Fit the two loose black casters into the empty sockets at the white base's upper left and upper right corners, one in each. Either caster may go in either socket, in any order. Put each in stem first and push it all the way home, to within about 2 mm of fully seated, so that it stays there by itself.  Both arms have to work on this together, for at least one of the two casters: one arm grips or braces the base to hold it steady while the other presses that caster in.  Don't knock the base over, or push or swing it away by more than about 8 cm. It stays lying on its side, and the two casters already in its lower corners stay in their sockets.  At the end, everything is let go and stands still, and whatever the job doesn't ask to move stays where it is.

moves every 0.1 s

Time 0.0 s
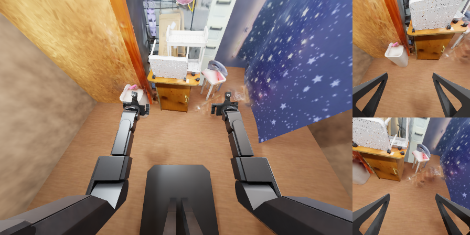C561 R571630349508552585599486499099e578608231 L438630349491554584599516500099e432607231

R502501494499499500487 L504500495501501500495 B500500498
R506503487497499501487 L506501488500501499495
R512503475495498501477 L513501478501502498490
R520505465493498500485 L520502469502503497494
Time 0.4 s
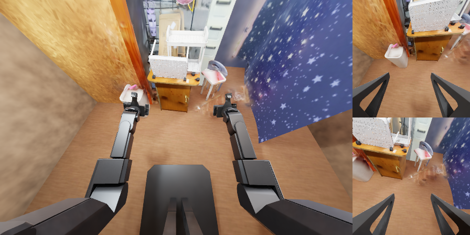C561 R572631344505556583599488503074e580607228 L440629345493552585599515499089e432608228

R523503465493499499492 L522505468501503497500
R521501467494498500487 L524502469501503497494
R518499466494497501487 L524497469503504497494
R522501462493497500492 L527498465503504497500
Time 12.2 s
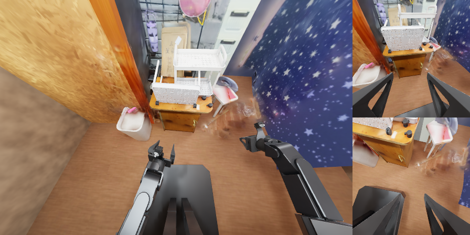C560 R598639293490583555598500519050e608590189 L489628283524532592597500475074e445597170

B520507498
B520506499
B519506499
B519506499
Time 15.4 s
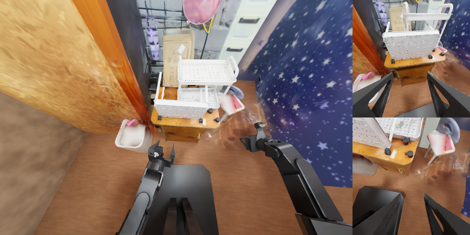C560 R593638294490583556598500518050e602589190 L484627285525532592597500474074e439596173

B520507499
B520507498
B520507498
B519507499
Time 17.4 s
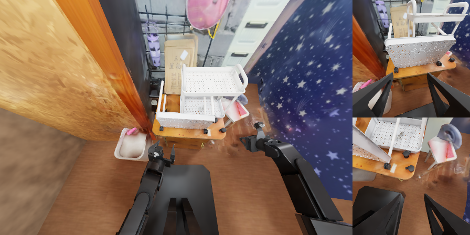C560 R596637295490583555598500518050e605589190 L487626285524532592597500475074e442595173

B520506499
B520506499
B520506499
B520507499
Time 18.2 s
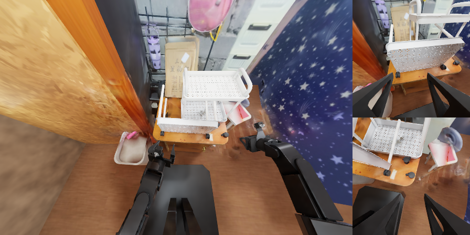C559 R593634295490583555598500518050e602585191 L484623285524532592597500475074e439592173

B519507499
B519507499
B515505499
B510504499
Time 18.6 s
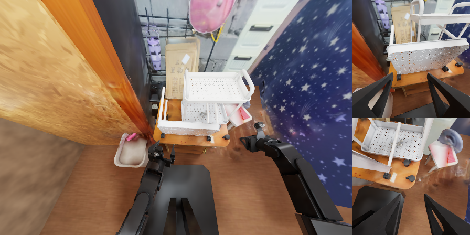C560 R597635297490583555598500519050e606586192 L488623287524532592597500475074e443592174

B506502499
hold
hold
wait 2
R497504503500501500510 L502497500500503501494
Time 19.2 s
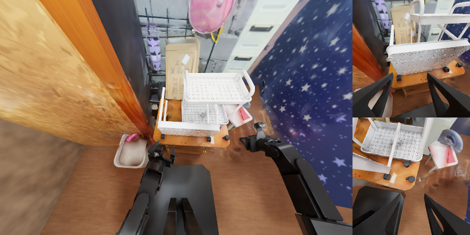C560 R597635296490583555598500519052e606587193 L488623286524532592597500475073e443592174

R495508507500502500510 L504494500499504502494
R490518516500505501507 L506486500499507505494
R483526523500507502500 L512479499499510506500
R483525517499506503500 L509480501501508503500
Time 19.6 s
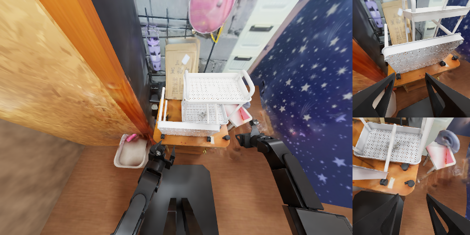C560 R594639302494582557599498513059e602591197 L490620284530538587594505465066e439592175

R484526515498506503500 L508478504501508504500
R487528519498507501500 L511478504499510506500
R480530523499507503500 L512472505501511506500
R477531523499507503500 L511472505501510505500
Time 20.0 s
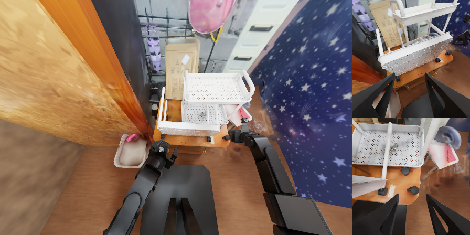C560 R590647310499582557600498504060e594598205 L493614284538545581588511453066e435593179

R480534521498508502500 L511474503500510505500
R478534523497508502500 L511474503501510505500
R482525515497505503500 L508480504502507503500
R482524515498504503500 L510478503500509504500
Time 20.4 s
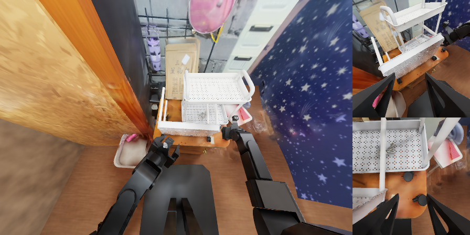C560 R585656318504583556600499495060e586603214 L496608284543551575580516442066e431596186

R485528518499506501500 L514476501497513507500
R482525516498505502500 L511473505502510504500
R481520511497503503500 L513477509503510504500
R489516507498503501500 L518488504497514507500
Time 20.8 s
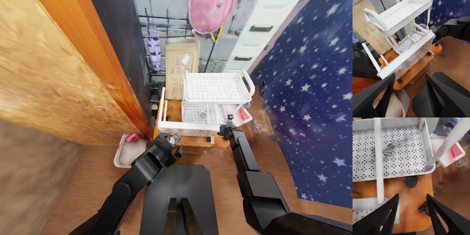C560 R583662323507583556599499489060e581605220 L501603284549559564568520429066e429600197

R491512505 L523491515498516508500
R488508503 L522496521500516508500
R491506501 L525508519497516508500
R493505500 L525517519496515510500
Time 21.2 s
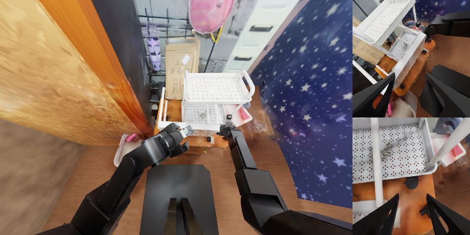C560 R582664324507583555599499488060e580605222 L509601290554567551547526416066e430604220

R493504501 L527517521496515510500
R493504501 L529515520495516509500
R494503501 L530514521495516509500
R496502501 L528515521495515510500
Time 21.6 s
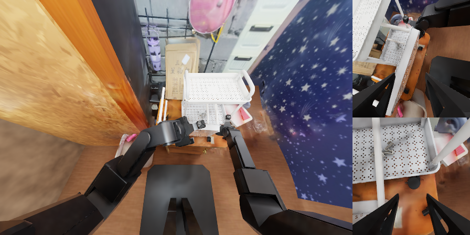C560 R580665324507583555599500488060e579605222 L517607297553578535523526406066e433604241

L527515519495514509500
L524513516496513508500e510487551
L520511512496510506500e506485545
L515509511497509506500
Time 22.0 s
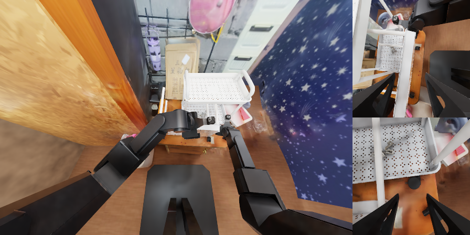C560 R580665324507583555599500488060e579605222 L525611302550584523505523403066e437600259

L511509508497507505500
L510508507498505504500
L513503504498505502500e503488525
L513501503498505502500e502486527
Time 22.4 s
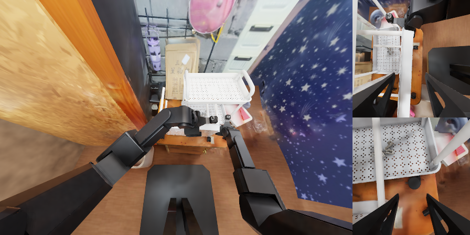C560 R580665324507583555599500488060e579605222 L529613303547586517497521402066e438596266

L506501505500504503500
L503505505499502503500
L504507503498503503500
L506504504498503502500e499486521
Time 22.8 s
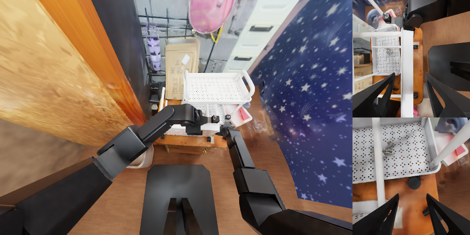C560 R580665324507583555599500488060e579605222 L530614305545588514494519402066e438594271

L505501504e498488518
L500501503501502502500
L497504501
L498504501
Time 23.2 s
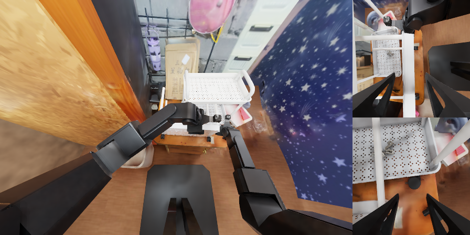C560 R580665324507583555599500488060e579605222 L531614305545588514492520402066e438591275

L499503501
L499502501
hold
hold
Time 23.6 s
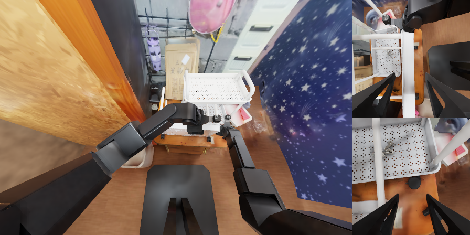C560 R580665324507583555599500488060e579605223 L531614305545588514492519402066e438591275

hold
R501504503
R502508507500499500500
R503513510500498500500
R504515510
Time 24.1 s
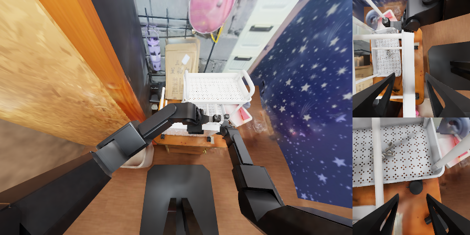C560 R579668328506583556599501489060e579605226 L531614306545588514492519402066e438591275

R507516507498499500500
R506514505
R507511504
R507508503
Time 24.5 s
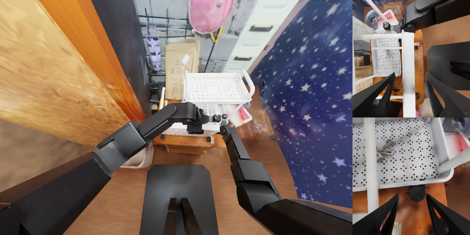C560 R579673330505583555599501490060e579605231 L531614306545588514492519402066e438591275

R507507503
R507505502
R507505503
R507506503
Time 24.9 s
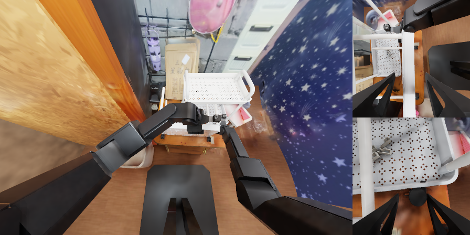C560 R579675332504583555599501490060e579605233 L531614306545588514492519402066e438591275

R507504502
R507502500500500499460
R507500499500500499460
R507500499499500499460
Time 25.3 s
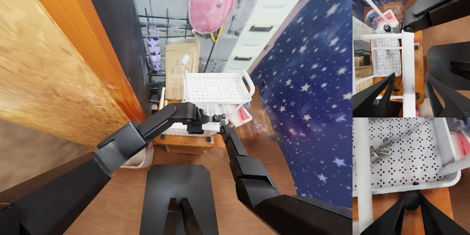C560 R579676332504583555599501490031e579605234 L531614306545588514492519402066e438591275

R507499499500500499470
R507499499500500499470
R507500499500500499470
R506500499
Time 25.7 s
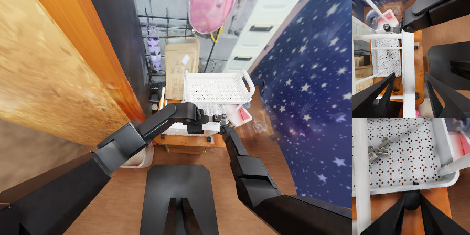C560 R580676332505583555599501490031e580605234 L531614306545588514492519402066e438591275

R504500499
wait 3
R500500495
R500500492
R500499493
R500499491500494500490
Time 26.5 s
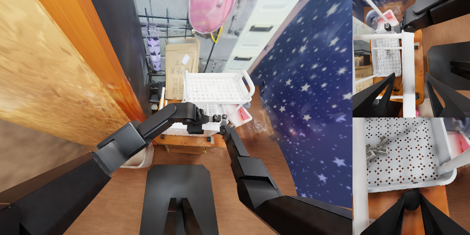C560 R580676331504583555600501492031e581605233 L531614306545588514492519402066e438591275

R500499490500489500490
R504499491500493499490
R503499493500491499490
R496499496501485500490
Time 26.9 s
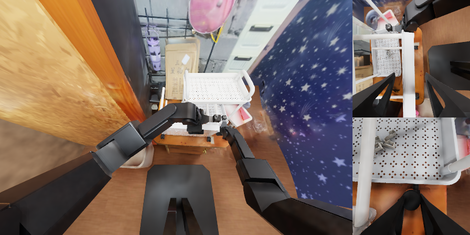C560 R580675329496583555600500508031e586603232 L531614306545588514492519402066e438591275

R501499495501482499490
R506501494499483499490
R505503495499484500490
R502503497499483500490
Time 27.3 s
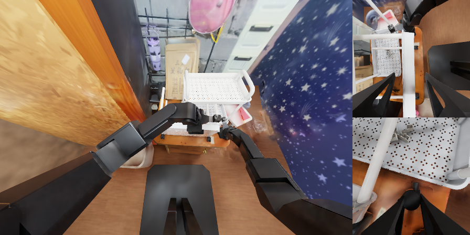C560 R580676326481583552594500533031e595599233 L531614306545588514492519402066e438591275

R502500502500489499490
R504500503500496499490
R499501501500499500534
R499501502500499500534
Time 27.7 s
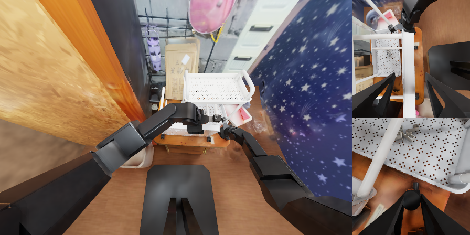C560 R581676327478583551592500540043e598597235 L531614306545588514492519402066e438591275

R499500502500500500530
R500499503500500500510
R499498503
R500499502
